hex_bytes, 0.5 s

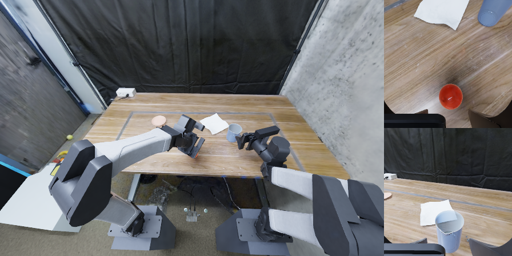R 263 520 419, -28 10 95, 96 0 28, 74. L -17 563 358, 33 82 46, 81 0 -58, 73. Camera 636, 0 73 68, 100 0 0

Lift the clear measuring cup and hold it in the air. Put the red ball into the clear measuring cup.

8008008008008008000037FA806817800800800008
